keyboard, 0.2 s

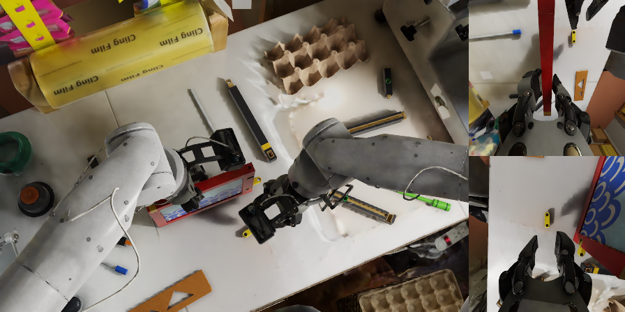R 64 1013 194, -42 86 -28, -57 -1 82, 34. L -72 911 225, 24 97 10, 37 0 -93, 19. Camera 1063, 0 95 30, 100 0 0

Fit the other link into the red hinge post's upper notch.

L> x15
